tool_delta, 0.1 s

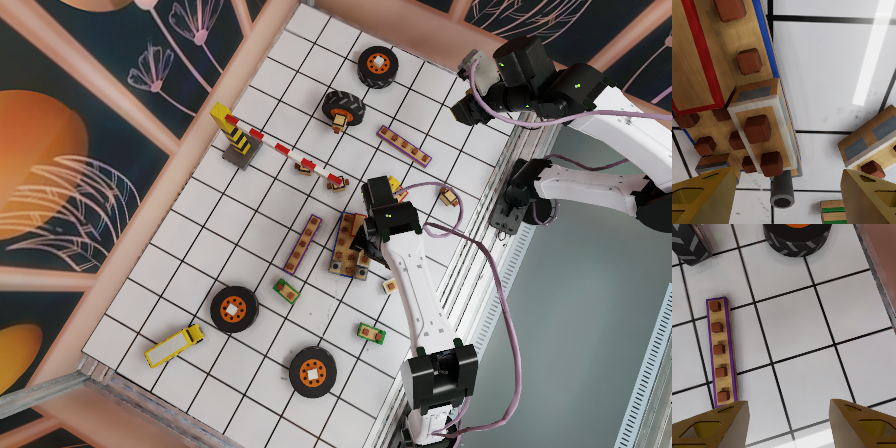R 283 741 415, -41 83 39, 69 -1 72, 43. L 88 834 92, -4 99 -10, 90 -1 -44, 51. Camera 924, 0 98 18, 100 0 0

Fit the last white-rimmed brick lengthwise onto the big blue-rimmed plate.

R500500500 L489538471507513547501
